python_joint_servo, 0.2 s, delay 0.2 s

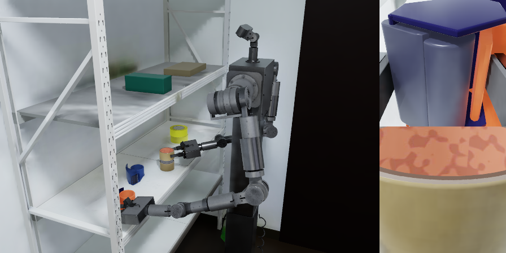R joints 90 -100 -118 -77 -2 1 -7, 419 66 98, 86 50 -15, 50 -86 0, 79. L joints 105 75 -94 -81 9 -11 -25, 435 618 59, 98 2 -20, 2 -100 0, 39. Camera -332 1656 900, 35 -87 -34, -93 -37 0
right.servo_j([1.578, -1.749, -2.067, -1.346, -0.039, 0.017, -0.122])
right.gripper.move(0.079)
left.servo_j([1.829, 1.310, -1.637, -1.419, 0.163, -0.199, -0.431])
left.gripper.move(0.039)

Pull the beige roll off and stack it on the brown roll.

right.servo_j([1.583, -1.743, -2.070, -1.332, -0.037, 0.000, -0.117])
right.gripper.move(0.071)
left.servo_j([1.823, 1.312, -1.636, -1.396, 0.162, -0.216, -0.430])
left.gripper.move(0.000)
